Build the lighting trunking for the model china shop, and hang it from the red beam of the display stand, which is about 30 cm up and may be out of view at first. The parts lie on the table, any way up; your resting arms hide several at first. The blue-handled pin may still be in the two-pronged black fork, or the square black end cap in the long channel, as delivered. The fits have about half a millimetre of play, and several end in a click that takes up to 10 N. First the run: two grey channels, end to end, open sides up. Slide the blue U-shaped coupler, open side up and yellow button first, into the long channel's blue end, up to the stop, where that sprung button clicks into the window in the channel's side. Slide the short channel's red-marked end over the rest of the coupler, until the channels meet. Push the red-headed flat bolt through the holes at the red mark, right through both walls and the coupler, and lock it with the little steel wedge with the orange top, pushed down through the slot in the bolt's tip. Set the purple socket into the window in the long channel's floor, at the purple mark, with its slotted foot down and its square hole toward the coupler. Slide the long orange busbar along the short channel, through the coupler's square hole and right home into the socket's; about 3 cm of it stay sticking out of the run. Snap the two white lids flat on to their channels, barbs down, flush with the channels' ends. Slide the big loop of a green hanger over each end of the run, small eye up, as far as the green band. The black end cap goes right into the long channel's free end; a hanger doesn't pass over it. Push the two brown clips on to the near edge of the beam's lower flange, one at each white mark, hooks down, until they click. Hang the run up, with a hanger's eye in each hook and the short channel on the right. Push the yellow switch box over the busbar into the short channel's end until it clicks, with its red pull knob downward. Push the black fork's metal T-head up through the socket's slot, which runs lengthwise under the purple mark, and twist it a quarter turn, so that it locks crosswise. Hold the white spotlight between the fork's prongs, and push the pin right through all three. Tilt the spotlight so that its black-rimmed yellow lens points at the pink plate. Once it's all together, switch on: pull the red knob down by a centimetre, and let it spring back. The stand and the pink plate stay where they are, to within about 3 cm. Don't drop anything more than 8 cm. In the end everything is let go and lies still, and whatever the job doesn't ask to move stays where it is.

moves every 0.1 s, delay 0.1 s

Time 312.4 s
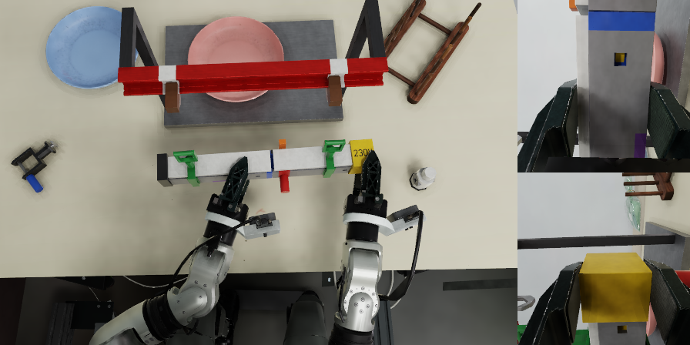C575 R542678307515501599498600499044e530689216 L492679306532497595503600502041e444687233

R476499503500491501490 L519497493500508499490
R473498503500490501490 L521497493500508499490
R471498504500489501490 L522496492501509499490
R469498504500489501490 L524496491501510499490
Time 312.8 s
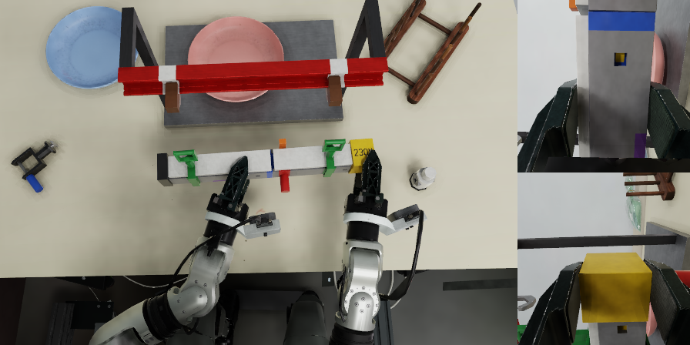C575 R542677308515501599498600499044e530689216 L492679306532497595504600502041e444687233

R469499503500489501490 L524497491501510499490
R470499503500489501490 L524497491501510499490
R470500503500489500490 L524497491501510499490
R500500500500500500490 L500500500500500500490
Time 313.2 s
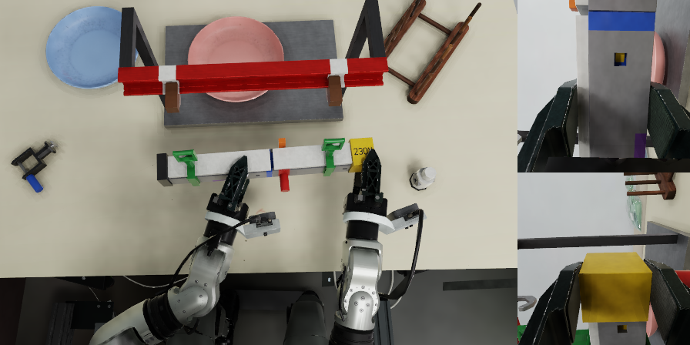C575 R542677308515501599498600499044e530689216 L492679306532497595504600502041e444687234

hold
L502499499
R497499500 L503500499
R496500500 L503500499
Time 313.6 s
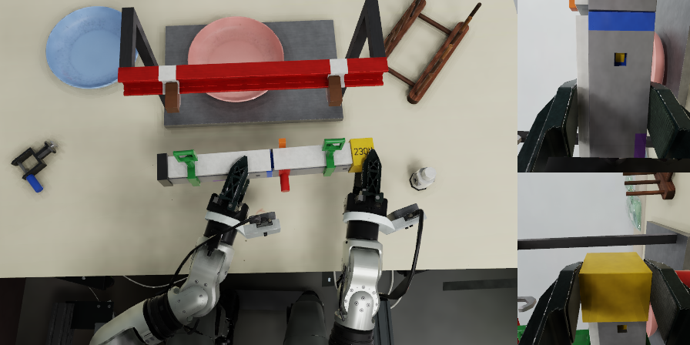C575 R542677308515501599497600499044e530689216 L492679306532497595504600502041e444687233

R496500501 L503500498
R496500501 L503500499
R496500500 L503500499
R497500500 L503501499
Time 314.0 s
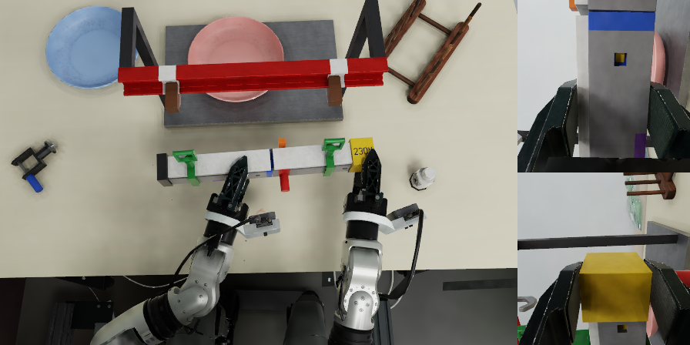C575 R542677308515501599497600500044e529689216 L492679306532497595504600502041e444687233

R497500500 L503501499
R493500501500498500490 L506500498500502500490
R489499501500496501490 L509499496500504500490
R486499502500495501490 L512499495500505499490
R482498502500494501490 L514498495500506499490
R483498502501494501490e501500501 L513497495500505499490e502500501
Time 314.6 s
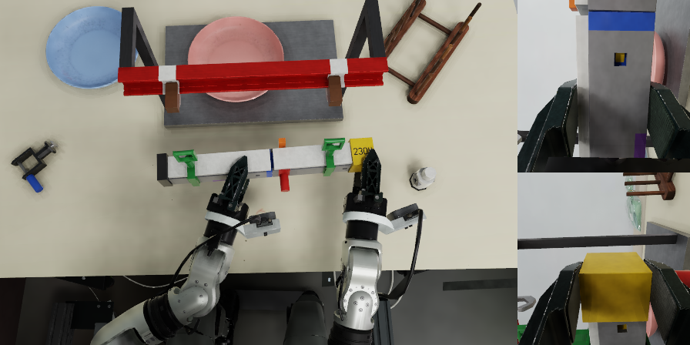C575 R542677308516501599498600499044e530689216 L492679306531497595504600502041e444687233

R479498503501492501490 L516497494500506499490
R476498503501491501490 L520496493500508498490
R474498503501490502490 L522496492500509498490
R474498503501491502490e498500501 L522496492500509499490e504500502
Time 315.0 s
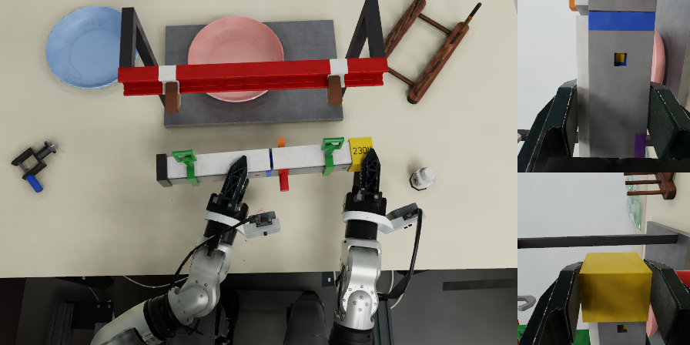C575 R542677308516501599498600499044e530689216 L492679306531497595504600502041e444687233

R471498503501490502490 L524496491500510498490
R469498503501488502490 L526495490501511498490
R466497504501487502490 L529495490501511498490
R463497504501486502490 L531495489501512498490
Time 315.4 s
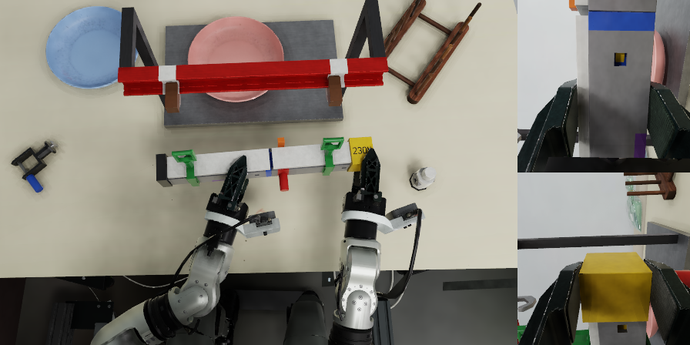C575 R542677308516501599498600500044e530689216 L492679306531497595505600502041e444687233

R464497504501487502490e496500503 L530495489500512498490e505500504
R461497504501485502490 L532494488501513498490
R458497504501484502490 L534494487501514498490
R455496505502483502490 L536493486501515498490
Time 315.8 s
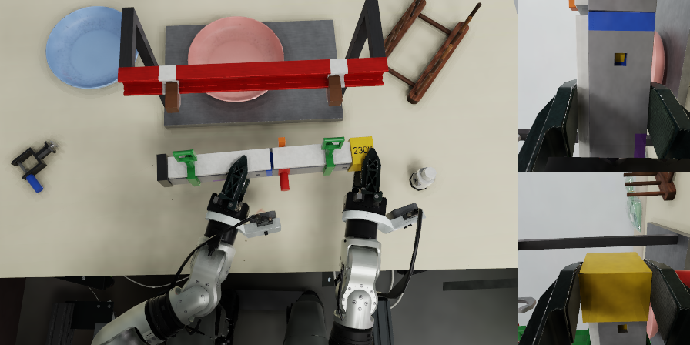C575 R542677308516501599497600499044e531689217 L492679306530497595505600501041e445687233

R455496504502484502490e495500504 L536493486501515498490e506500504
R500500500500500500490 L500500500500500500490
R500500500
R498499500 L502499499
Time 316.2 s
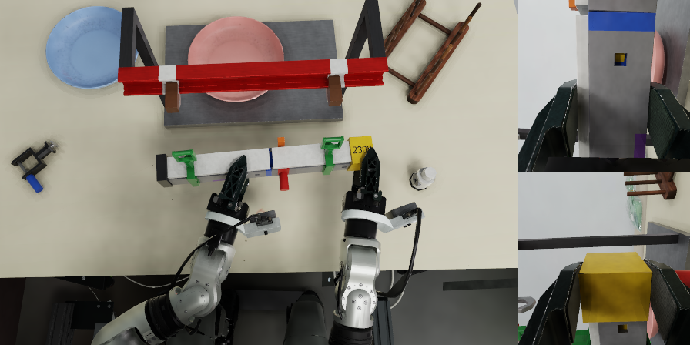C575 R542677308516501599497600499044e531689217 L492679306530497595505600501041e445687233

R497498501 L504498499
R496498501 L505499499
R496498501 L505499499
R498499501 L504500499
R500499500501500500490 L503500500500501500490
R502499500 L501500500
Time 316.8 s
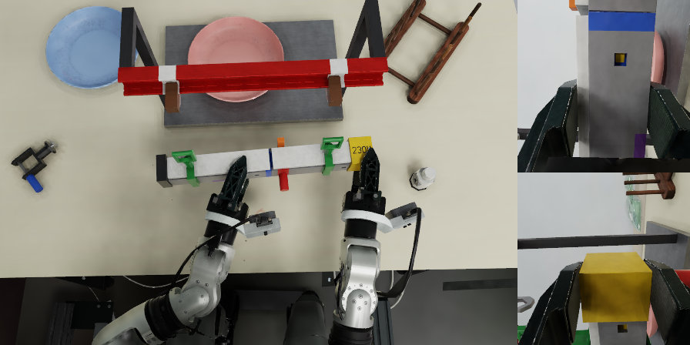C575 R542677308516501599498600499044e530689217 L492679306530497595505600502041e445687233

R503499500501501500490 L499501501500500500490
R504500500 L498501501500499500490
R506501500500502500490 L496502502
R507501499 L495502502499498500490
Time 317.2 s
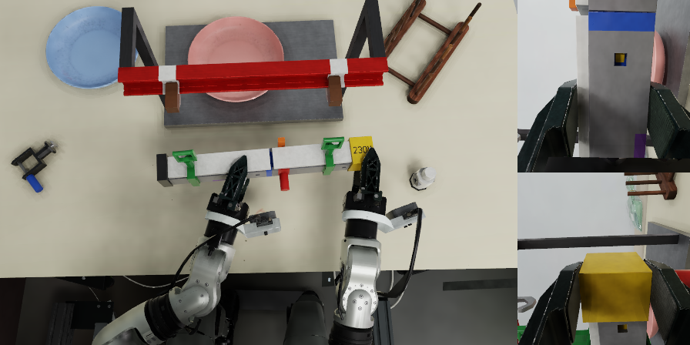C575 R542677308516501599498600500044e530689217 L492679306531497595505600502041e445687233

R508501499500503500490 L494502502
R507501499500503500490e495500501 L494502502
R507501499500503500490e495500501 L494502502
R507500500 L494502502
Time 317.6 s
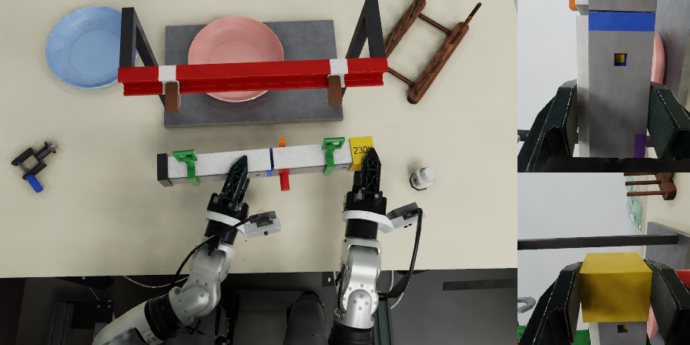C575 R542677308516501599497600500044e530689217 L492679306531497595505600502041e445687233

R507500500 L494502502
R507500500 L494502502
R507500499 L495501502
R506500499 L495501501
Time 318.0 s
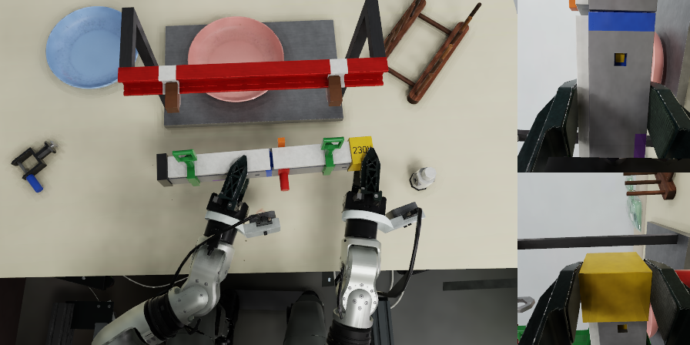C575 R542677308516501599498600500044e529689217 L492679306531497595505600501041e444687233

R505500499 L496501501
R505500499 L497500501
R504500499 L497500501
R503500500 L498500501
hold
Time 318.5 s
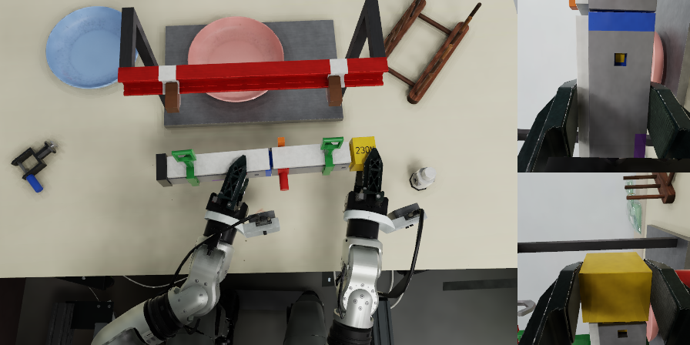C575 R544677308518501598497600500044e529689217 L491679306530497595505600501041e444687233

R498500500
R497500500
R497500500
R498500500
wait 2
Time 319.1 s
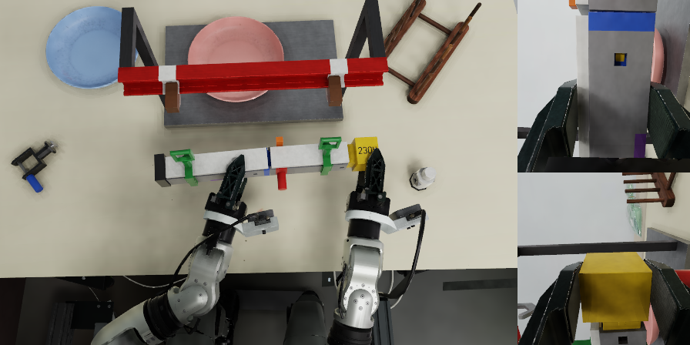C575 R544677308518501598498600500044e529689217 L491679306530498595505600501041e444687233

hold
hold
R500499500500499499490 L503499499501501501490
R501498500500498498490 L506498498501502501490
R501498500500497497490 L508497497501503501490
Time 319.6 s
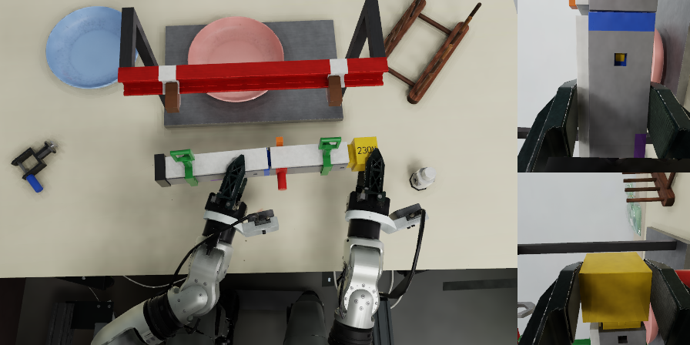C575 R544677308517501599499600499044e530689217 L491679306530497595505600501041e444687233

R501498500501497498490 L508497497501503501490
R500499500 L506497497
R497499500 L505497498
R495500500 L505497498501502500490
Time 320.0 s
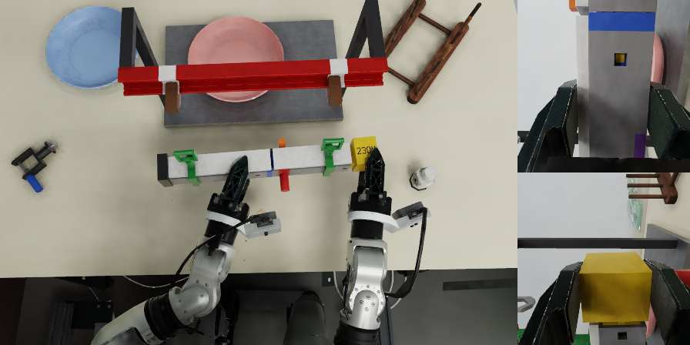C575 R543677308514500599501600500044e531689217 L492679306531497595504600501041e444687233

R494500500500499500490 L506498498
R492499500 L506498498
R490499501e491500501 L506497498501503500490
R491499501e495500501 L506498498501503500490e500500501
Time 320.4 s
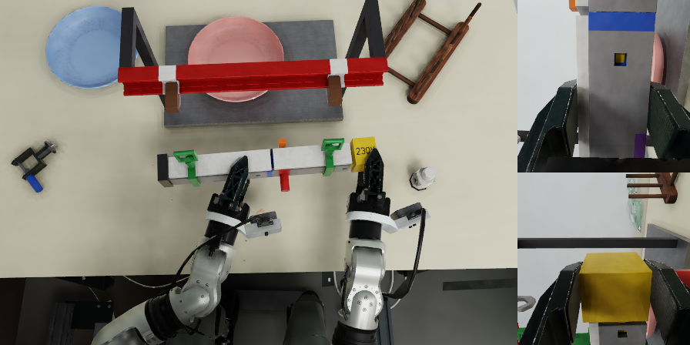C575 R542677308515500599501600500044e530689217 L492679306531497595504600501041e445687233

R493499501 L507497497501503500490
R492498501501497500490 L508497497501503499490
R489499501501497501490 L508498497501504499490
R487499502501496501490 L509497497501504499490
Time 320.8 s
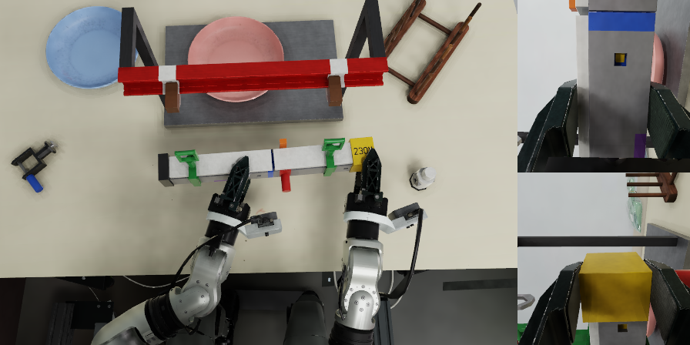C575 R542677308516500599501600500044e530689217 L493679306532497595504600502041e444687233

R487499502500496500490e500500501 L509498497500504499490e501500501
R484499502500494500490 L511498496500505499490
R481499503500493500490 L514497495500506499490
R479499503500492501490 L516496494500507499490
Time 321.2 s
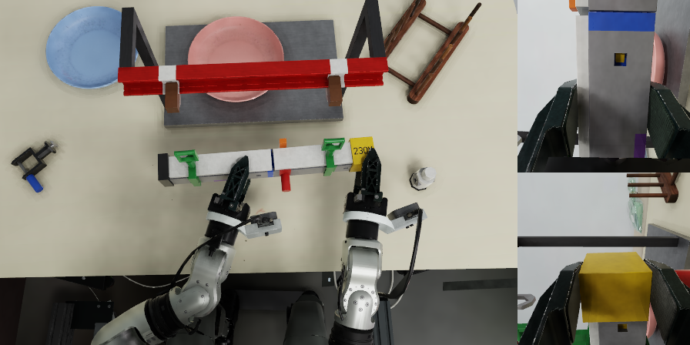C575 R542677308516500599502600500044e530689216 L493679306531497595504600502041e444687234

R477499503501492502490 L518496493501507499490
R474498504501491502490 L520495493501508498490
R471498504501490501490 L522494492501509498490
R472499504501490501490e498500502 L522495492501509498490e504500502
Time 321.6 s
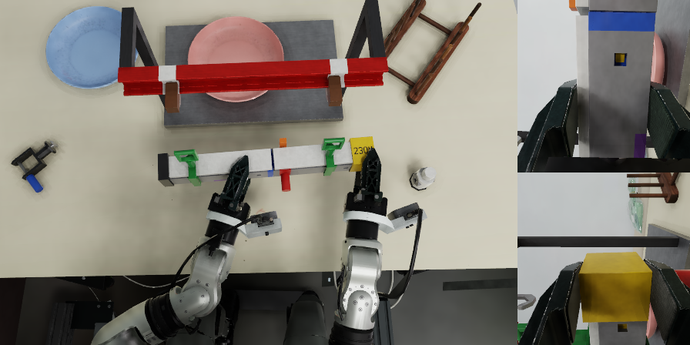C575 R542676308516500599501600500044e530689217 L493678306531497595504600502041e445687234

R470499504501489501490 L524495491501510498490
R467498505501488501490 L526495490501511498490
R465498505500487502490 L529494489501512498490
R462498505500486502490 L531493488501513498490
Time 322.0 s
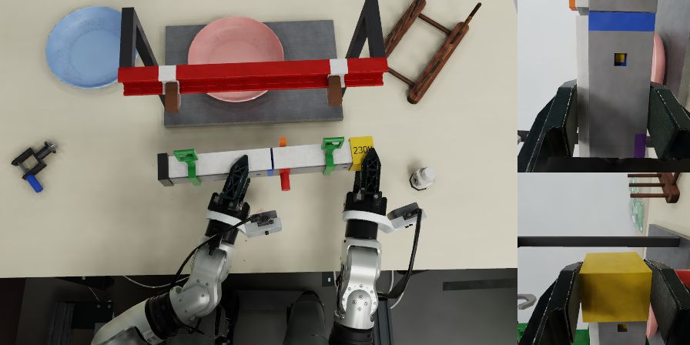C575 R542676308516499599501600501044e530689217 L493678306531497595505600501041e445687234

R500500500500500500490 L500500500500500500490
hold
L502499499
R496498501 L504499499
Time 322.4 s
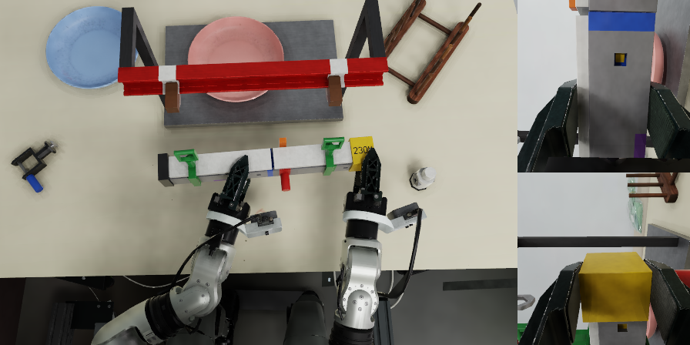C575 R542677308516500599501600500044e530689217 L493679306531497595505600501041e445687234

R495499501 L504499499
R495498501 L503499499
R495498501 L504499499
R496499501 L504499499
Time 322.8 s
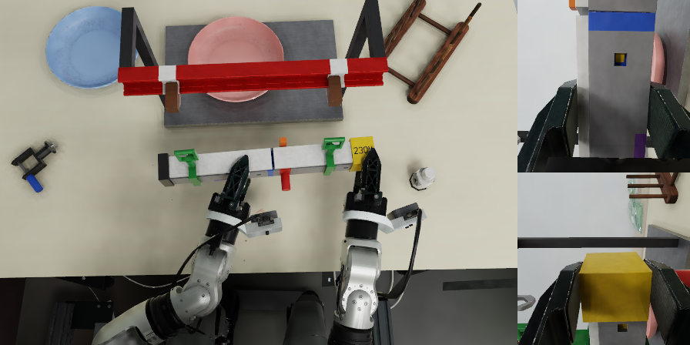C575 R542676308517499599501600500044e530689217 L493678306531497595505600501041e445687234

R496499501 L503500499
R496499501 L503500498
R498500501 L502500499
R500500501500500500490 L500501500500500500490
R502500500 L499501500
R503501500500501500490 L497501501
R505501499500502500490 L496502501500498501490
R507501499 L494503501
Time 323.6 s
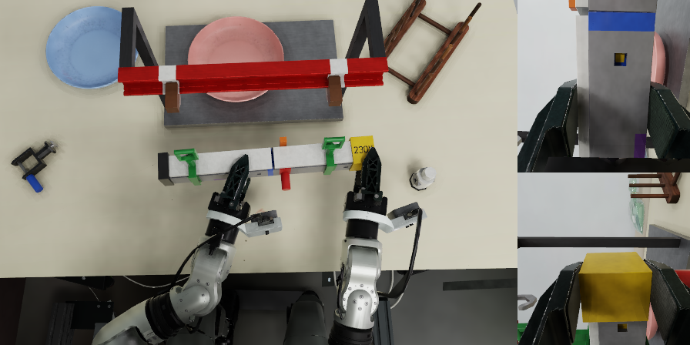C575 R542676308516499599501600501044e530689217 L493678306531497595504600502041e445687234

R506502499 L494503501
R506502499 L494503501
R504502500 L497502501
R502501500499501500490 L499502500499499500490
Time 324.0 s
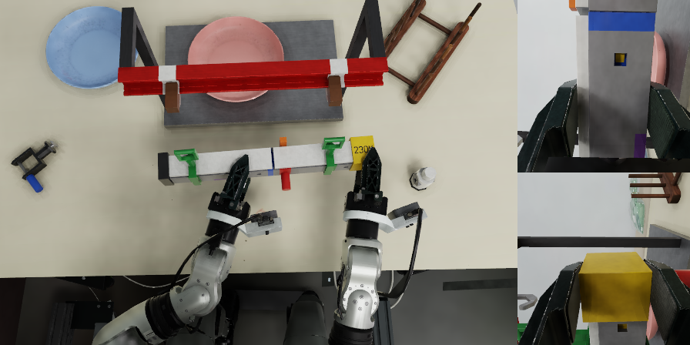C575 R542676308516499599501600501044e530689217 L493678306531496595504600502041e445687234

R500502500 L500502500
R499502500499500501490 L501502499499501500490
R499501500
hold
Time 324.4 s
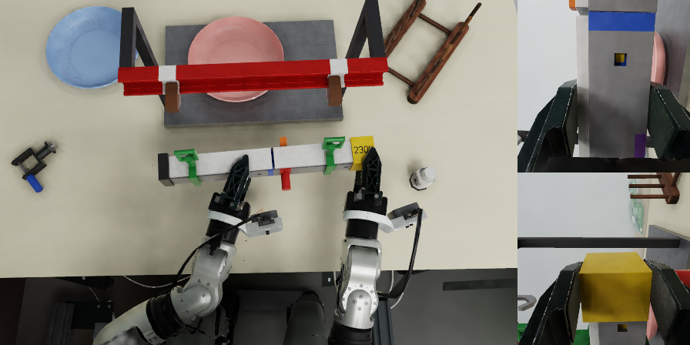C575 R542676308516499599501600500044e530689217 L493678306531497595504600502041e445687234

hold
hold
R499500500500500500520
R500500500500500500520
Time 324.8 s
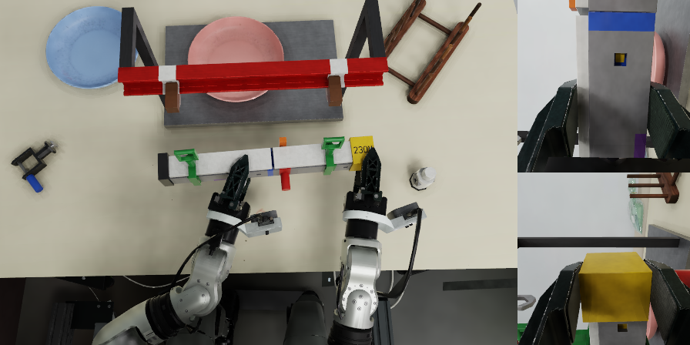C575 R542676308516500599501600500045e530689217 L493679306531497595504600502041e445687234

R500500500500500500518
R502502500 L499498500
R502502500 L499498500
R502502500 L499498500
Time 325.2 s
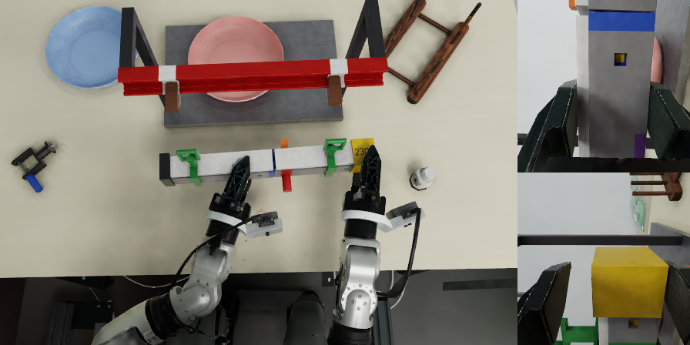C575 R541676308516499599501600501062e530689217 L493679306532498595504600500041e445687234

R502502500 L499498500
R502502500 L494492509506498502490
R502501500 L488486517510497504490
L476473533516495507490
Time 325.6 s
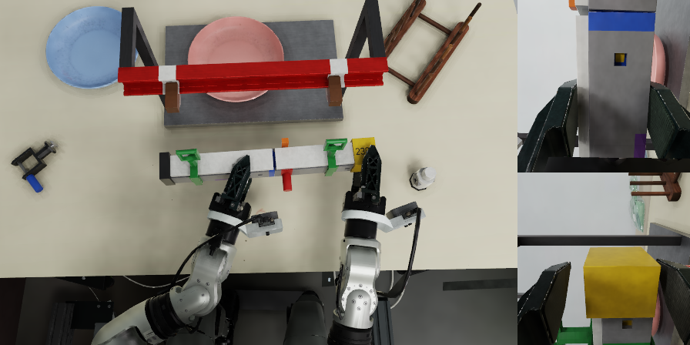C575 R541676308515499599501600501062e530689217 L494676307533493594503600507041e444686236

L465465543520492509490
L467466531510491507490
L474474512498492504490
L501495483486500497490
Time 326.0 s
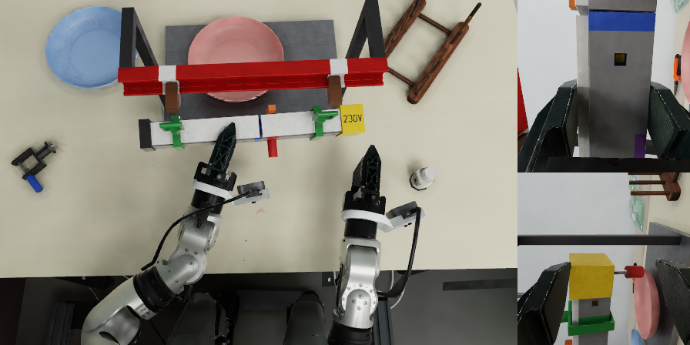C575 R541676308515499599501600500062e530689217 L486667317530484594494598518041e442682240

L520508465482506492490
L518506486487505493490
L506496515494502497490
R495501501 L501492522
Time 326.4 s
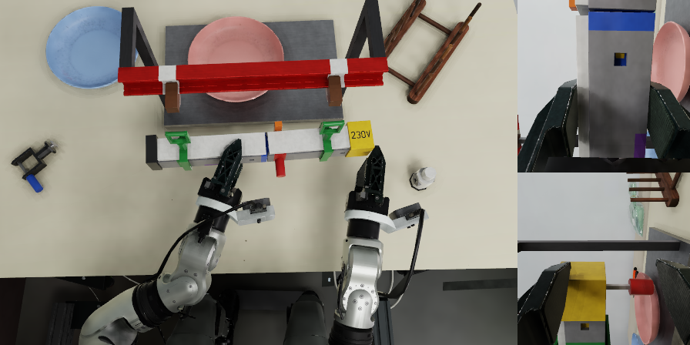C575 R543676308518499598501600501062e530689217 L491668311534496594501600504041e442683239

R495501500 L497497513
L494500506
L493499505
L493499505
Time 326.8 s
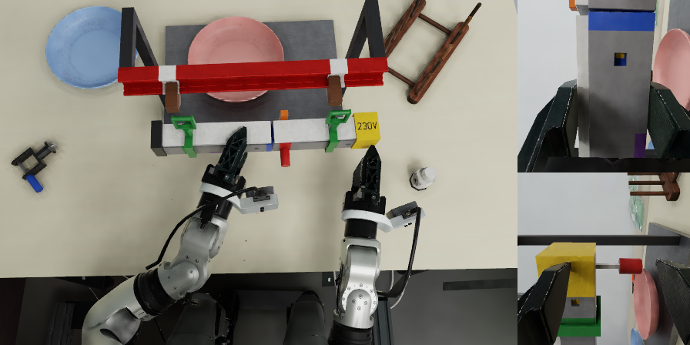C575 R541676308515500599501600500062e530689217 L492667314536497593501600503041e443681242

L493498505
L494498504
L496498503
L497499502
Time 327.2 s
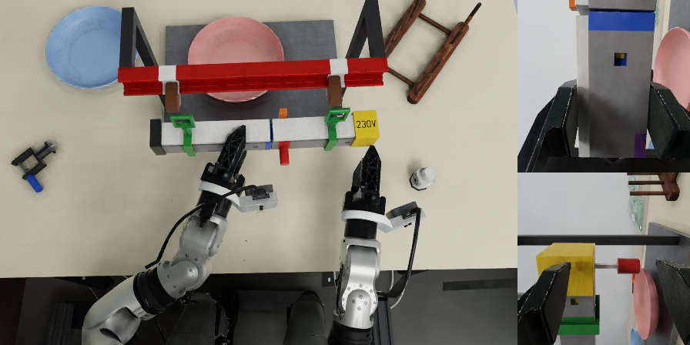C575 R541677308515500599501600500062e530689217 L492667314535497594501600503041e443681242

L498500501
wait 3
L498499502
L495499503501501500490
L495499504
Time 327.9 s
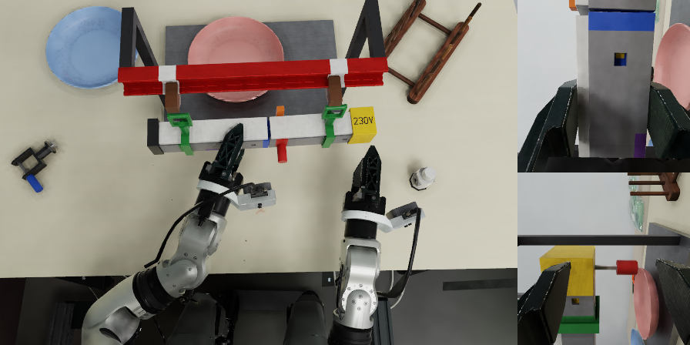C575 R541676308516499599501600500062e530689217 L490667315534497594501600503041e442681242

L498499505
L500500506
L500500506
L500499506
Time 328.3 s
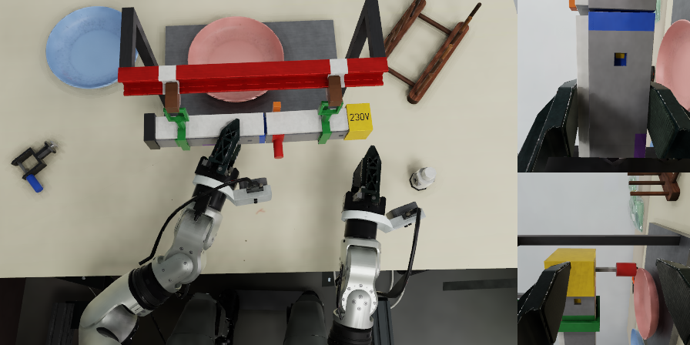C575 R541676308516499599501600500062e530689217 L489667317534497594501600503041e442680243

L501499507
L501499506
L501501506
L501501506
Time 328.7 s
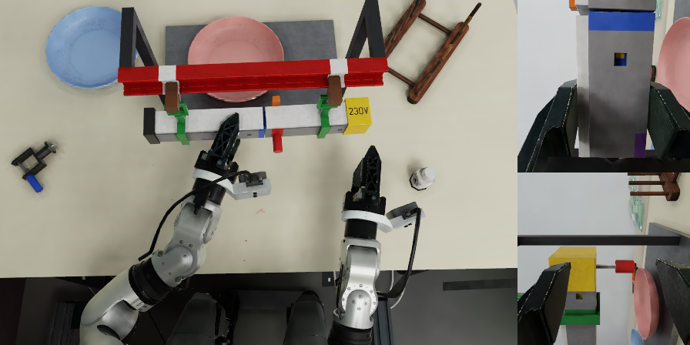C575 R541676308516499599501600500062e530689217 L489667319534497594500600503041e442679244

L500503505
L501505503
L501506501
L501507501
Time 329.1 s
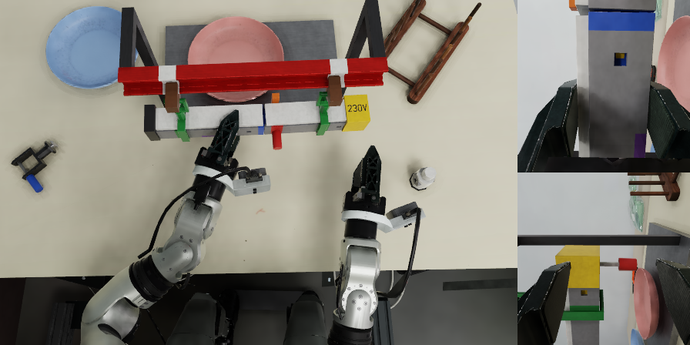C575 R541676308516499599501600500062e530689217 L489668321534496594501600504041e443679244

L501508500
L501507499
L502505499
L502503499
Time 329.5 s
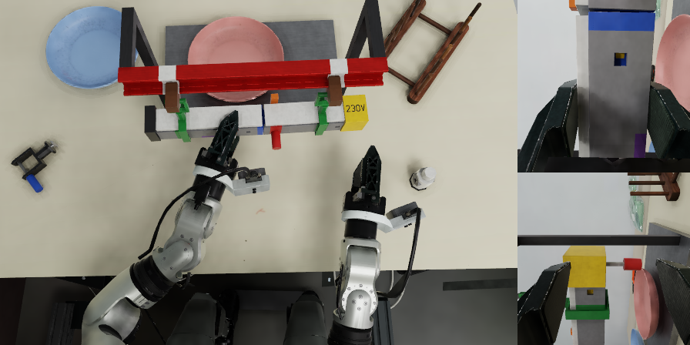C575 R541676308516499599501600500062e530689217 L489669321534496594501600504041e443680244

L502503499
L502503498
L502502498
L502502499
